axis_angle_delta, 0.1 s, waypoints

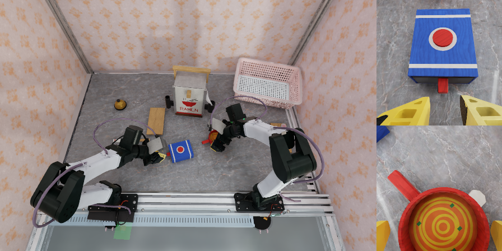R 293 -144 43, 20 45 -87, 91 -41 0, 93. L 203 111 63, 23 -71 -66, -95 -31 1, 27. Camera -165 -1 939, 50 -1 -86, 0 -100 1

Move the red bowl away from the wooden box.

right position: 0.3 0.1 -0.4; rotation: -0.36 0.21 -0.91 0.7; gripper: 9.3
left position: 0.0 0.0 -0.1; rotation: 0.59 0.71 0.38 0.3; gripper: 2.8
